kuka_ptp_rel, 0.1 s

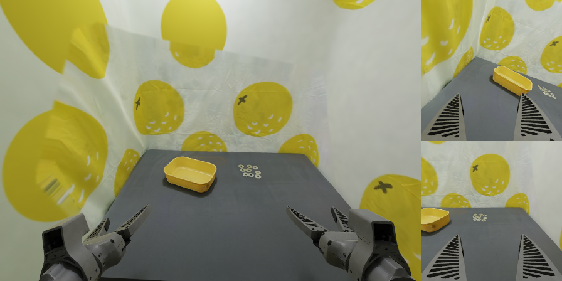R joints -143 5 9 -167 6 -24 7, 217 -267 175, 94 -1 -34, -2 -100 -1, 119. L joints 142 -18 -10 -167 -17 30 -12, 210 264 164, 93 1 -36, 13 -94 31, 119. Base. Camera -123 25 584, 88 0 -47, 0 -100 0

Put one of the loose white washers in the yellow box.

R: GRIP(119.1)
SET_base({forward 4.8, left 1.3, turn_left -0.06})
